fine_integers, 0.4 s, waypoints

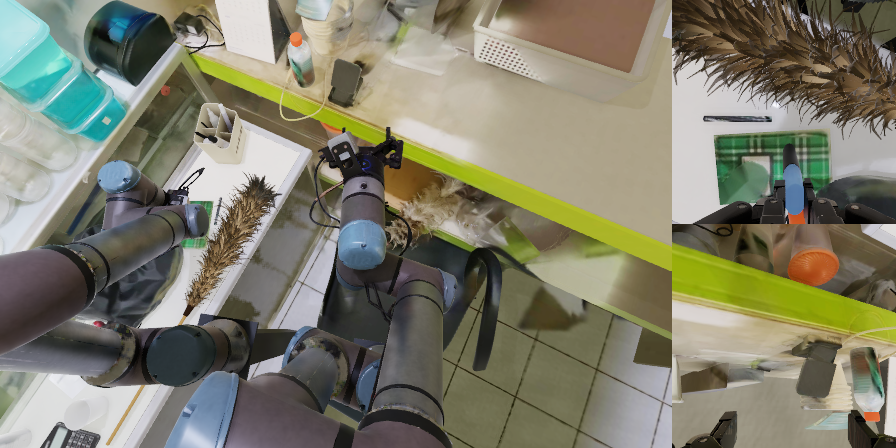R 509 -102 439, 93 9 -34, -10 99 0, 87. L 335 437 137, 0 8 -100, -100 -4 0, 16. Camera 106 -146 1077, 28 11 -95, 15 -99 -7
50866,-10201,43873,-992,19208,650,8700,33550,43669,13717,-22277,21331,913,1609

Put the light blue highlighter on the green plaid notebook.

50872,-10201,43885,-999,19226,642,8760,33489,43597,13092,-22287,21345,1010,2944
